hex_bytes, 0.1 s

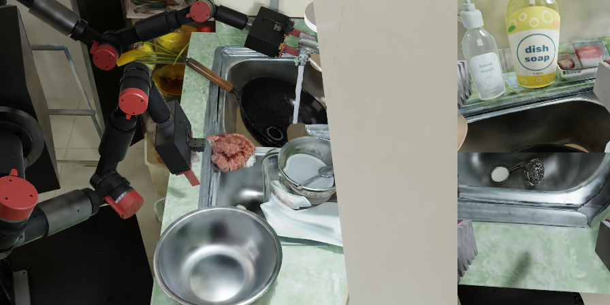R -79 971 878, 34 94 0, 3 -1 -100, 65. L 212 911 1269, 93 24 -28, -29 0 -96, 70. Camera 1076, 0 72 69, 100 0 0

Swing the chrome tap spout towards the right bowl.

8008008008008008001307F589D7E880380180D018
